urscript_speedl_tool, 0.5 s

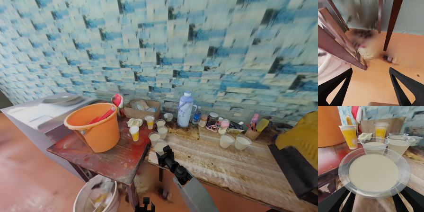R 14 611 416, -50 23 83, 85 0 52, 69. L -102 958 228, -10 61 79, 99 14 2, 90. Base. Camera 657, 0 48 88, 100 0 0

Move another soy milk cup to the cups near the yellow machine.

speedl(in_tool([0.006, 0.068, -0.041, 0.00, -0.06, 0.00]), a=5) # right
rq_move(70) # right
speedl(in_tool([0.000, 0.000, 0.000, 0.00, 0.00, 0.00]), a=5) # left
rq_move(1) # left
set_base([0.000, 0.000, 0.000])
